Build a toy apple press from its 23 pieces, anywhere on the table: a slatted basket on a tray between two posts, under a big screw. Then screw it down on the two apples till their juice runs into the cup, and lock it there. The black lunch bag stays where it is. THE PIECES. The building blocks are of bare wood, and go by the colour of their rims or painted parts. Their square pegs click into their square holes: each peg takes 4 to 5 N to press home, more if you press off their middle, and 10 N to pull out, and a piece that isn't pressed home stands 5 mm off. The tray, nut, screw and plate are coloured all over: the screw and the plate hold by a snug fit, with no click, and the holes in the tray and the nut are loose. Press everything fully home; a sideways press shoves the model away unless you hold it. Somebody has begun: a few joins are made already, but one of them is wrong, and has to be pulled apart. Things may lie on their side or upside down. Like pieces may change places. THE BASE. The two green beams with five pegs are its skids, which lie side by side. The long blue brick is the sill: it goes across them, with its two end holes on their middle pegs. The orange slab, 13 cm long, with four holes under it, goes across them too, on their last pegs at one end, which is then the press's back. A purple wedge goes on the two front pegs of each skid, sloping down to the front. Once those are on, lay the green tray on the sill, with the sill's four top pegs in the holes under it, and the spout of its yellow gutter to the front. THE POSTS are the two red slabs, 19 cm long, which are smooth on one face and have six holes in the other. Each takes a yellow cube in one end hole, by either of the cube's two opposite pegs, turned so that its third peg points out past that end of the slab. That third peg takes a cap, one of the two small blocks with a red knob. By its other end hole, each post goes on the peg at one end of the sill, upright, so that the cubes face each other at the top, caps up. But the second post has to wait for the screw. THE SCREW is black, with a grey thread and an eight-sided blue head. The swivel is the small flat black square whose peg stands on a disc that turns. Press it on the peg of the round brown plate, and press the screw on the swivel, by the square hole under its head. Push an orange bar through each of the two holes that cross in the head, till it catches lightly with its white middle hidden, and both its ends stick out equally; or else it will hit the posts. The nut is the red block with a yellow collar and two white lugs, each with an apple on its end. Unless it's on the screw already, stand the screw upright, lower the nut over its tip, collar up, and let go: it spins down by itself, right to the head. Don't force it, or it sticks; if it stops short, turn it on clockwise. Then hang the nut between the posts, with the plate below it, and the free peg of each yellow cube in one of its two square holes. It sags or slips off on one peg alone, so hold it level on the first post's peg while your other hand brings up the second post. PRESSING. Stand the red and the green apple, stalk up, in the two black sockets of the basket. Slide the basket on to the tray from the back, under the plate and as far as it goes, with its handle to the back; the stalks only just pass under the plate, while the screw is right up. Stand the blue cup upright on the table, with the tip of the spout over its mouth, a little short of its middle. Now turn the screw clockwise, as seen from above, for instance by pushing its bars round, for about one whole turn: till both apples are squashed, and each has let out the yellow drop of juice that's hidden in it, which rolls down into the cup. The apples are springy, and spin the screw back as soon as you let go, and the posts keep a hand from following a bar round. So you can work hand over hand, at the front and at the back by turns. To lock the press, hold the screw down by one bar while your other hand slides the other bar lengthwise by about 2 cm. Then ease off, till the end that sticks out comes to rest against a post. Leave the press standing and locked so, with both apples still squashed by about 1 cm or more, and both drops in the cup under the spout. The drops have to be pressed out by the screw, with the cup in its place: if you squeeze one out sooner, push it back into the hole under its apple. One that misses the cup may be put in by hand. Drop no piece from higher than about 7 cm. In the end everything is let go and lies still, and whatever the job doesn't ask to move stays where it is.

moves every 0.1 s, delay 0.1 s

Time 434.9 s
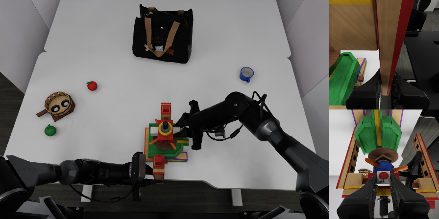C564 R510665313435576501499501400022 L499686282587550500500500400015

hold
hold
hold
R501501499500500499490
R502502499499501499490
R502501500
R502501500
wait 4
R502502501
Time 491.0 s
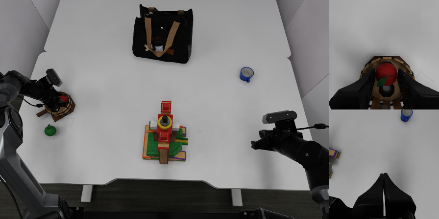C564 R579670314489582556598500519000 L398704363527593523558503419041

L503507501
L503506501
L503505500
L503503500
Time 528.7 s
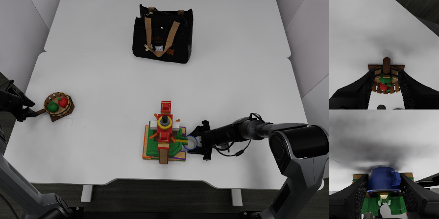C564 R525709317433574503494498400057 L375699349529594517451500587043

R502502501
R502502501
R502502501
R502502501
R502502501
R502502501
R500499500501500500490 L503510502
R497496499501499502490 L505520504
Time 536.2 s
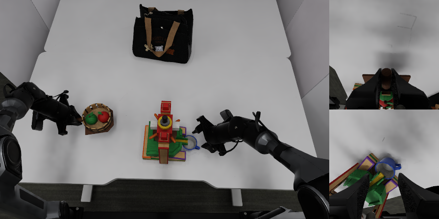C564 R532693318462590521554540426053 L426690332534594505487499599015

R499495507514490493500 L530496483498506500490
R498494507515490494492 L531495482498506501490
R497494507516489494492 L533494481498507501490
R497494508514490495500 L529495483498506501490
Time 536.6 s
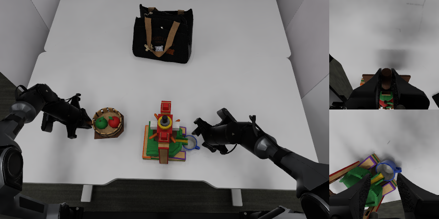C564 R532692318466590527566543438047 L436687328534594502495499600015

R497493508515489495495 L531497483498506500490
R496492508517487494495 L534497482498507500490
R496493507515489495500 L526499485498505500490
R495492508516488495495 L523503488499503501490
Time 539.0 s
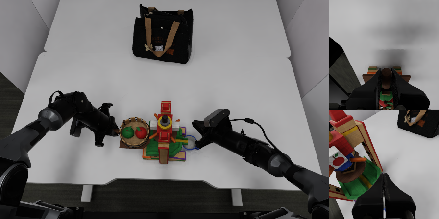C564 R526676326435550557572517567000 L459687321534594499507499600015

R486484499511475502500 L499504497
R488488498507481502500 L499504497
R489490497506482502500 L500504497
R490490497505481502500 L500504497
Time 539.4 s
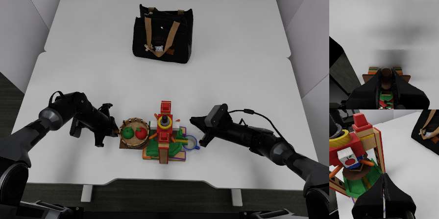C564 R524672327424545546555508583000 L459687321534594498507499600015

R491491497505483502500 L499504497
R491491497505481501500 L499504497
R491491497505479501500 L500504497
R492492496504483501500 L500503497
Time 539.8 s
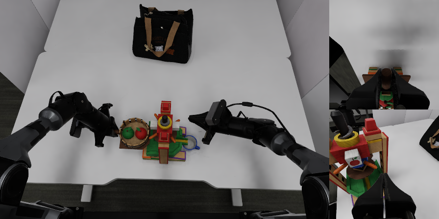C564 R522670328417544535540501592000 L459688321534594498506499600015

R494495494501489502500 L500504497
R495498494500493502500 L499504497
R496498496499496502500 L499503497
R496498497499496502500 L500503497
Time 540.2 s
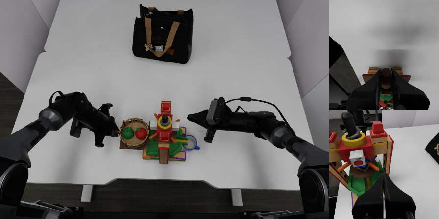C564 R521669327414543528531498595000 L459688321534594499506499600015

R496497497499497502500 L500504497
R496497497499497502500 L500504497
R496498496499497502500 L499503497
R496498496499497502500 L499503497
R496498496499497502500 L500504497
R496497497499497502500 L500504497
R496498496499497502500 L500503497
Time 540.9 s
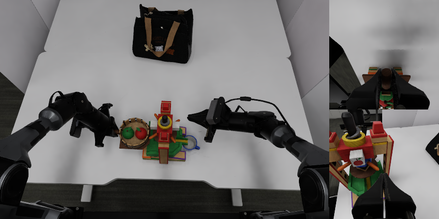C564 R521669327414544528530498595000 L459688321534594499506499600015

R497498497499497502500 L499503497
R497498497499497502500 L499504497
R497498497499498502500 L500504497
R497498498 L500504497
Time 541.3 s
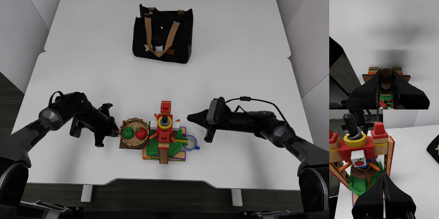C564 R521669327414543527529499596000 L459688321534594499506499600015

R497499498 L500503497
R497499498 L499503497
R498499498 L499504497
R497499498 L500504497
R497499498 L500503497
R498499498 L499503497
R497499498 L500503497
R497499498 L500504497
R497499498 L499504497
R498498498 L500503497
R497499498 L500506497497500501490
R498499498 L501510497497500502490
R498499499 L504512497497499502490
R498498499 L506512497
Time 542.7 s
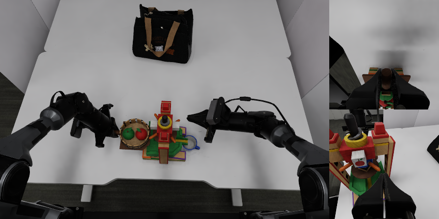C564 R521669327414543527529499596000 L459689320533594497506501600015

R498498499 L508511498
R498498499 L508510497
R498498499 L506508497
R498498499 L506507497
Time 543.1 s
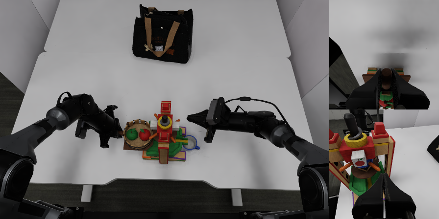C564 R521669327414543526529499596000 L462691320533594497506501600015

R498499499 L506506497
L506506497
L506507498
L507507498
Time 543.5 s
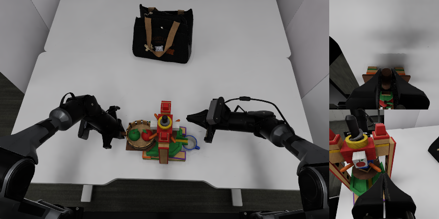C564 R520669327413542526528500596000 L464691320533594497506501600015

L505506498
L503506498
L501505498
L500505499
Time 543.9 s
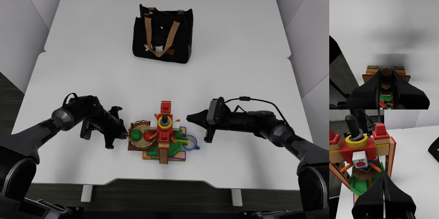C564 R520669327413542526528500596000 L466692320533594497505501600015

L500505499
L500505498
L500505498
L500505498
L500505498
L500505498
L499505498
L499504498
L499503498
L499503499
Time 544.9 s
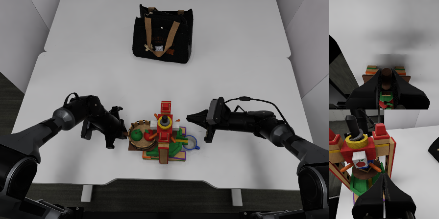C564 R520669327413542526528500596000 L466692320533594497505502600015

L499503499
L499503499
L499503498
L499503498
L499502499
L499502499
L499502499
L499502499
L500502499
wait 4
L500499498500502501490
L501497498500504502490
L503498498500503502490
L504498499
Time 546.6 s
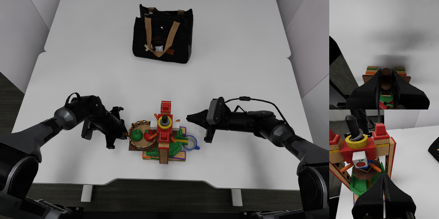C564 R520669327413542526528500596000 L466693320531595497506502600015

L507499499
L510498500
L514498500501501500490
L518497500
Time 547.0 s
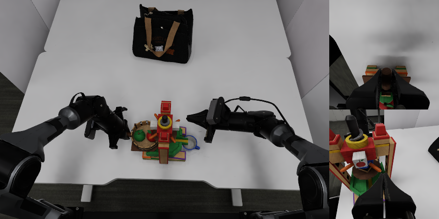C564 R520669327413542526528500596000 L469693320530595496507502600015

L520497500
L521497500
L521497500
L521497500
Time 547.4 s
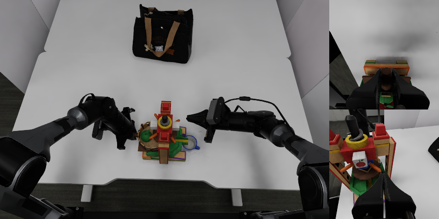C564 R520669327413542526528500596000 L475693320530595496508501600015

L515497500
L513497500
L512497500
L511497500
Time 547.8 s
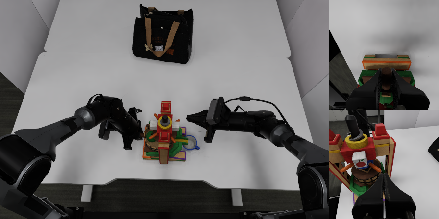C564 R520669327413542526528500596000 L480693319530595496508501600015

L510497500
L509498500
L507498500
L507498500
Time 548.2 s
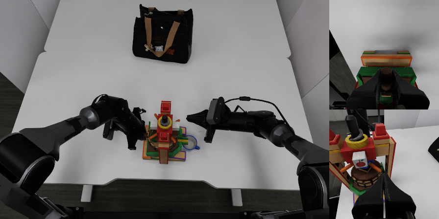C564 R520669327413542526528500596000 L483693319529595497508501600015

L507498500
L506498500
L505498500
L505498500
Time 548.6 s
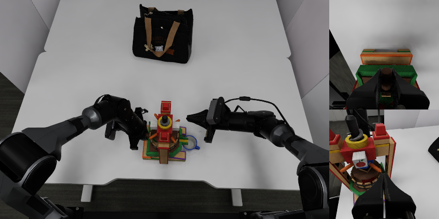C564 R520669327413542526528500596000 L484693319529596497508501600015

L504498500
L504498500
L504499500
L504499500
L504498500
L504498500
L504499500
L504497499
L504495499
L504495499500500498520
L504495499500500498520
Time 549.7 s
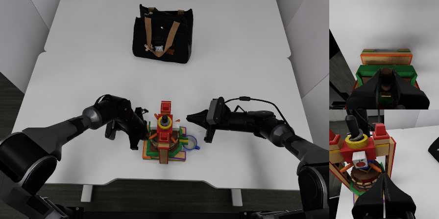C564 R520669327413542526528500596000 L485693319529596497508501600017

L500481500500500498514
L494467501
L490456502502500498500
L486451502503502498500
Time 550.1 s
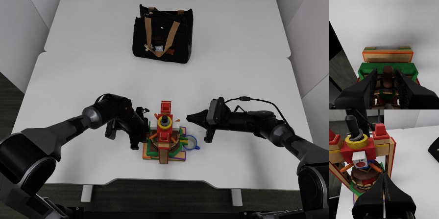C564 R520669327413542526528500596000 L485689318529596495509502600033

L487462502508507498500
L491474500512512498500
L493483499515516499500
L495488497516518499500
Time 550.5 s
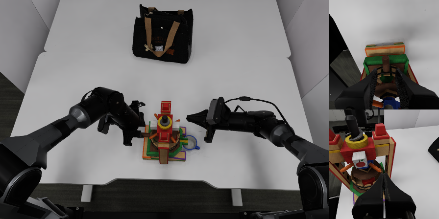C564 R520669327413542526528500596000 L482680319530595500517495598033

L496488498517519499495
L497488499518519499495
L497488500518519499495
L497488500518519499500
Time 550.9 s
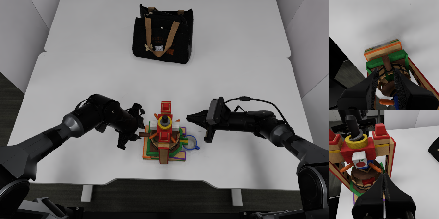C564 R520669327413542526528500596000 L481678318532594508537480591029

L497488500518519500500
L497487499519519500500
L497487499519519501500
L498487499519519501500
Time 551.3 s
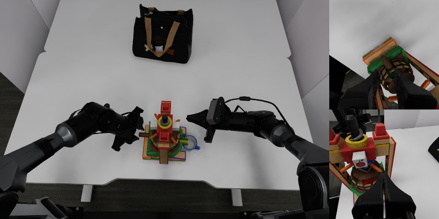C564 R520669327413542526528500596000 L481677317534592518555465576027

L498487500519519501494
L498488500519519501494
L497487500519518501495
L497487500519518502500
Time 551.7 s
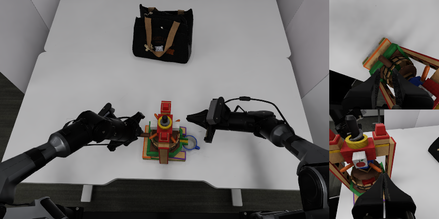C564 R520669327413542526528500596000 L480676316537589526570455556021

L497487500519518502500
L498487500519518503500
L498487499520518503500
L498487499520517503500
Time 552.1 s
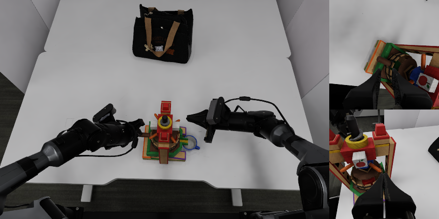C564 R520669327413542526528500596000 L480675315541585533580449532020

L498486500520517503500
L498486500520517503500
L498486500520517504500
L498486499520517504500
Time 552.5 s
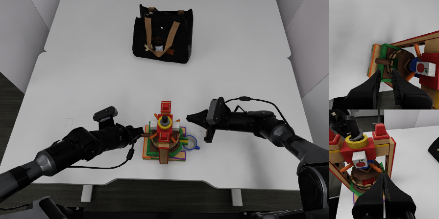C564 R520669327413542526528500596000 L479673314544580541586449506020

L498486499521516504500
L499486499521516504500
L501487497521516503494
L503487496521517502494
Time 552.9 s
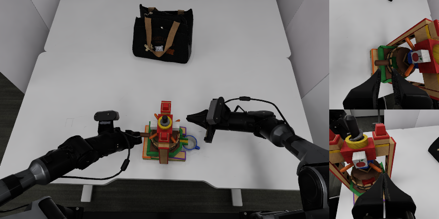C564 R520669327413542526528500596000 L479672313548574547587455480018

L506488494521516501493
L508488492522516500495
L510488491521515499495
L510487491522515500500
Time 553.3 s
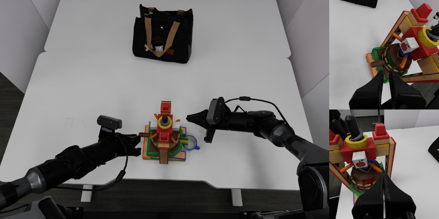C564 R520669327413542526528500596000 L481672311556566550582464456009

L510487490523515500493
L510487490523514500495
L509487492521511500500
L507487494519508500500
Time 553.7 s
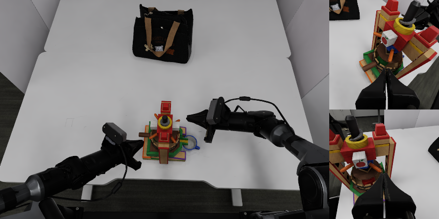C564 R520669327413542526528500596000 L485671306565556551571478434000

L505488496516506500500
L503490497515506500500
L503491497514505500500
L503492497513505500500
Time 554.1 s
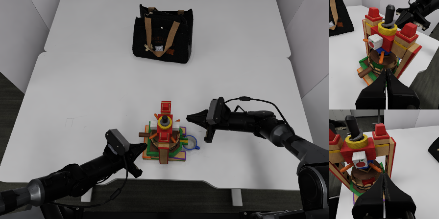C564 R520669327413542526528500596000 L487670303570548553564490424000

L503494497512505501500
L500495500507502500500
L499495502504500500500
L498495502
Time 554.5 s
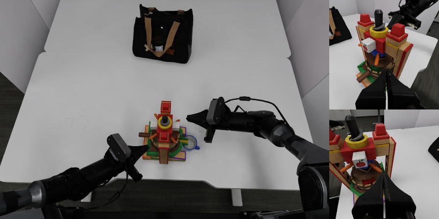C564 R520669327413542526528500596000 L488669302573544553560498420000

L498495502
L498496503
L498495503
L498495503
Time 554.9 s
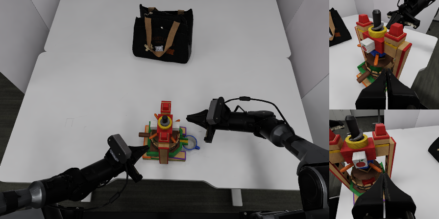C564 R520669327413542526528500596000 L489669302573544553559500419000

L497495503
L497495504
L498495503
L498495503
L497495503
L497495504
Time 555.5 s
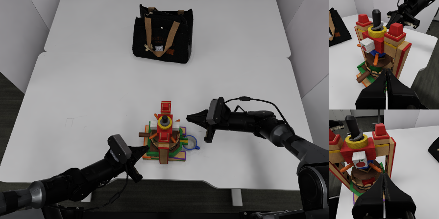C564 R520669327413542526528500596000 L489669302573544553559500419000

L497495504
L497495504
L497495504
L497495504
L497495504
L497495504
L497495504
L498495503
L498496502
L499496502
L499496502
L499496502
L498496502
L504497508502499498500
L510499514502499497500
L515502516502499497500
L518502516502500498500
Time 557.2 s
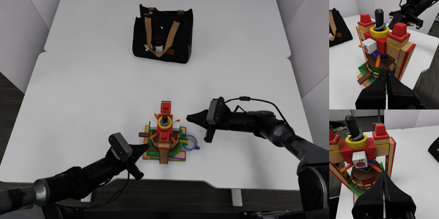C564 R520669327413542526528500596000 L490670304572543554560500420000

L516500514
L513500512
L507498510
L502496509
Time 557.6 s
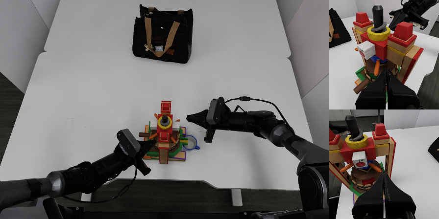C564 R520669327413542526528500596000 L494672307572542555560500420000

L498495509501505498500
L497496509501511498500
L497497507501517499500
L499497505501521500500
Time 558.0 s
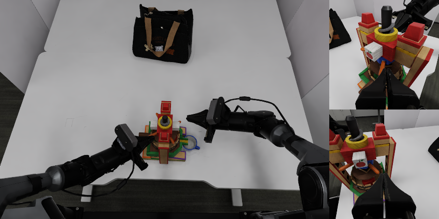C564 R520669327413542526528500596000 L492672311575541551556500417000

L499497505501522500500
L498498505501522500500
L497498508500520500500
L497498511500519500500
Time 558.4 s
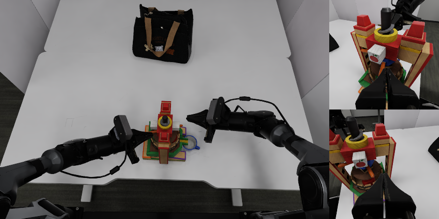C564 R520669327413542526528500596000 L491672314585541533535501407000

L498498514500513500500
L499499515500507499500
L501499516
L502498517
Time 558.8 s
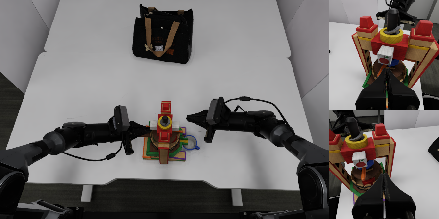C564 R520669327413542526528500596000 L490672318589541521522501403000

L504498517
L506498517
L507499515
L507499513
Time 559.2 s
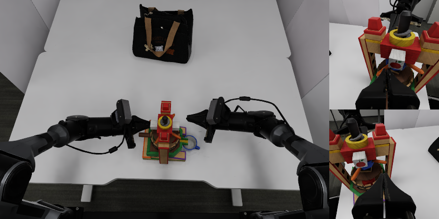C564 R520669327413542526528500596000 L492672323589540520522500402000

L508499511
L506499507
L506499507
L507500507
